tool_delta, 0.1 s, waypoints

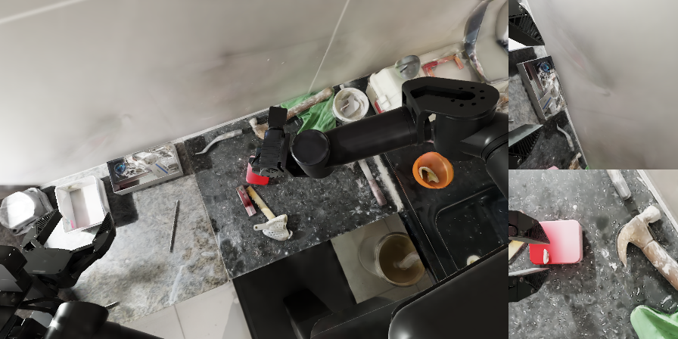R 56 836 185, 0 100 1, 99 0 -17, 35. L -342 611 52, 5 57 82, 100 0 -6, 103. Camera 894, 2 97 22, 100 -2 0

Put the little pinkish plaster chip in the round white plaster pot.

R498500507500499503499
